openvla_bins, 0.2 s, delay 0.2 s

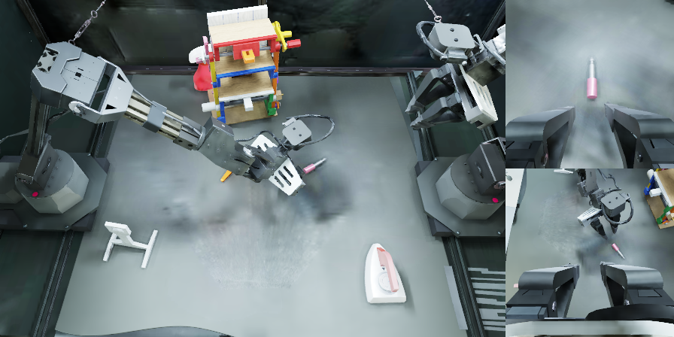R 272 -87 639, -59 43 68, 2 -84 55, 22. L 102 1 910, 58 6 81, 56 70 -45, 31. Camera 810, -1 -54 -84

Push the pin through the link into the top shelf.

128 128 128 128 128 128 89 128 127 128 128 128 128 132
